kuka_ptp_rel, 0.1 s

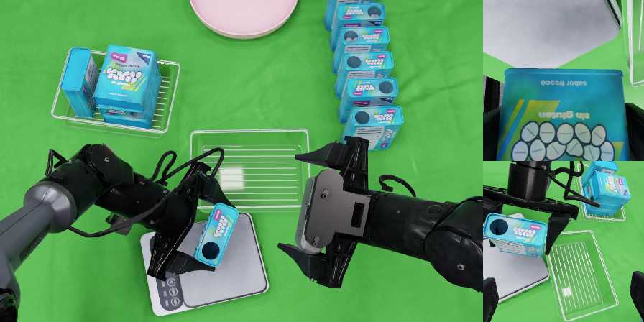R joints 42 68 -49 19 28 -53, 238 -54 270, 44 62 -66, 90 -27 34, 99. L joints -21 105 -57 -53 54 -50, 246 49 115, -18 -62 -76, 89 -43 14, 81. Camera 12 29 948, 38 -3 -92, -8 -100 0

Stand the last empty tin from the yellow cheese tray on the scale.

R: PTP_REL {A1 0.14, A2 -0.03, A3 0.04, A4 -0.43, A5 -0.13, A6 0.45}
R: GRIP(99.8)
L: PTP_REL {A1 1.25, A2 1.85, A3 1.96, A4 -4.40, A5 0.16, A6 2.66}
L: GRIP(74.7)
